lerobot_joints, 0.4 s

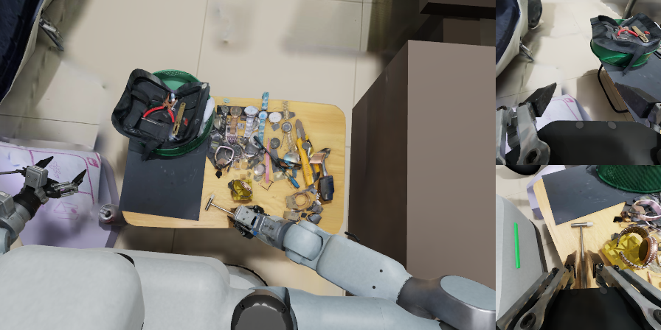R joints -151 -4 57 132 35 -7 -4, 199 -125 17, 22 63 -75, 94 -34 0, 21. L joints 121 -72 -71 -135 -24 31 33, 292 330 108, 76 -22 -61, -27 -96 1, 101. Camera 136 -178 1120, 19 2 -98, 9 -100 0
{"right_j1.pos": -150.7, "right_j2.pos": -3.8, "right_j3.pos": 57.3, "right_j4.pos": 131.6, "right_j5.pos": 35.2, "right_j6.pos": -6.8, "right_j7.pos": -3.8, "right_grip.pos": 21, "left_j1.pos": 121.0, "left_j2.pos": -71.7, "left_j3.pos": -71.2, "left_j4.pos": -134.9, "left_j5.pos": -24.2, "left_j6.pos": 30.6, "left_j7.pos": 33.3, "left_grip.pos": 100}

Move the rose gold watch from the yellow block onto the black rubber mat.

{"right_j1.pos": -147.3, "right_j2.pos": 5.0, "right_j3.pos": 59.7, "right_j4.pos": 134.9, "right_j5.pos": 32.0, "right_j6.pos": -11.4, "right_j7.pos": -12.5, "right_grip.pos": 22, "left_j1.pos": 121.0, "left_j2.pos": -71.7, "left_j3.pos": -71.2, "left_j4.pos": -134.9, "left_j5.pos": -24.2, "left_j6.pos": 30.6, "left_j7.pos": 33.3, "left_grip.pos": 100}
